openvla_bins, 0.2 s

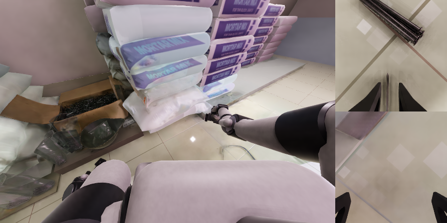R 391 90 835, 11 42 90, 95 20 -22, 89. L -407 419 579, 7 52 85, 95 22 -22, 19. Base. Camera 738, -1 -71 -71

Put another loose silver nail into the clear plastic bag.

128 128 128 128 128 128 253 128 128 128 128 128 129 55 128 128 128
